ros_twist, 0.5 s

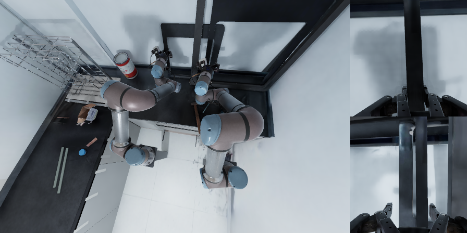R 755 -92 293, 96 -16 -21, 16 99 -4, 76. L 871 276 263, 97 1 -24, -1 100 0, 34. Camera 81 -5 954, 30 14 -94, 18 -98 -9

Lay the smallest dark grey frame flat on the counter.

right_twist: {linear: {x: -0.003, y: 0.056, z: -0.002}, angular: {x: 0.02, y: 0.00, z: 0.05}}
right_gripper: {position: 0.076}
left_twist: {linear: {x: -0.001, y: 0.057, z: 0.000}, angular: {x: 0.00, y: 0.00, z: 0.00}}
left_gripper: {position: 0.000}
